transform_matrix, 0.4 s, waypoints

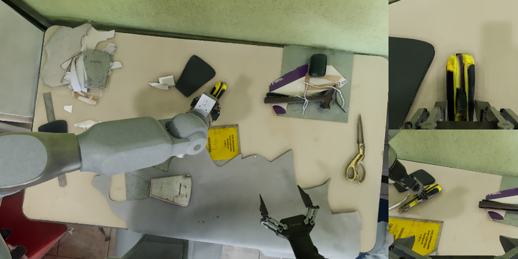R 302 -323 197, 78 26 -57, 30 -95 -2, 102. L 555 -138 17, 44 -23 -87, -46 -89 1, 34. Camera 406 -91 914, 5 1 -100, 9 -100 0
right matrix: 0.545 0.303 0.782 0.302 0.155 -0.953 0.261 -0.323 0.824 -0.021 -0.566 0.197; gripper: 0.102
left matrix: 0.773 -0.456 0.441 0.555 -0.393 -0.890 -0.232 -0.138 0.498 0.006 -0.867 0.017; gripper: 0.034

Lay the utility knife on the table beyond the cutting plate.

left matrix: 0.773 -0.455 0.442 0.556 -0.392 -0.891 -0.231 -0.137 0.499 0.005 -0.867 0.016; gripper: 0.050
